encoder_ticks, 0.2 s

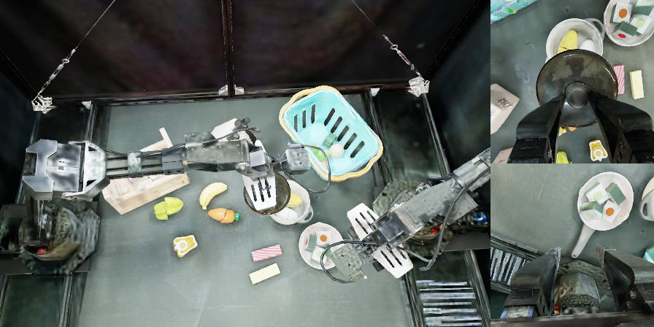R joints 27 -29 40 0 73 0, -103 -276 161, -4 7 -100, 88 48 -1, 44. L joints 5 27 -24 1 70 -5, 49 -72 163, 5 -28 -96, -99 -15 -1, 26. Camera -252 -10 973, 42 -2 -91, -5 -100 0
2359,1717,2504,2053,2882,2044,44,2107,2351,1780,2063,2844,1996,26

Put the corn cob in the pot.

2358,1723,2499,2054,2882,2041,43,2103,2491,1546,2064,2920,1986,21
